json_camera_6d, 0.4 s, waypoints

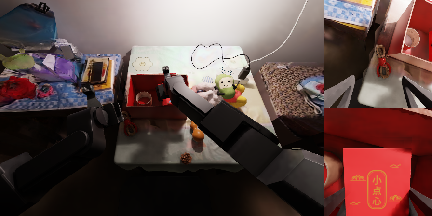R 32 -66 706, -8 13 99, 97 -22 11, 74. L -193 29 523, -4 -3 100, 94 -33 3, 76. Base. Camera 653, 1 -50 -87
{"right": {"position": [0.032, -0.066, 0.706], "rotation": [-0.233, -0.966, 0.113, 0.969, -0.222, 0.106], "gripper": 0.074}, "left": {"position": [-0.193, 0.029, 0.523], "rotation": [-0.328, -0.944, -0.039, 0.944, -0.329, 0.025], "gripper": 0.076}, "base": [0.000, 0.000, 0.000]}

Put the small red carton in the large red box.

{"right": {"position": [0.032, -0.052, 0.726], "rotation": [-0.236, -0.962, 0.139, 0.969, -0.222, 0.109], "gripper": 0.069}, "left": {"position": [-0.193, 0.029, 0.523], "rotation": [-0.328, -0.944, -0.039, 0.944, -0.329, 0.027], "gripper": 0.077}, "base": [0.000, 0.000, 0.000]}
